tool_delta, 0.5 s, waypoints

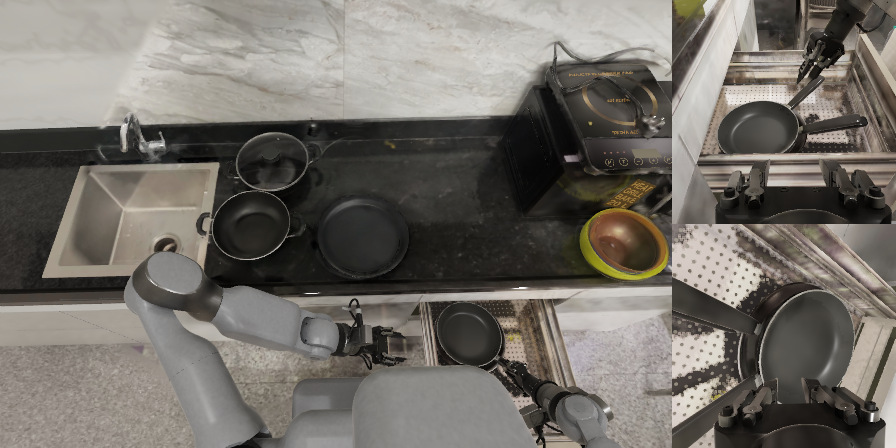R 477 1188 144, -15 86 49, -42 -50 75, 25. L 174 1068 171, 77 64 1, 2 -1 -100, 51. Camera 1447, -1 89 46, 100 1 0

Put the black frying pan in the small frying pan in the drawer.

R502496500501500501501 L500500500500500500501
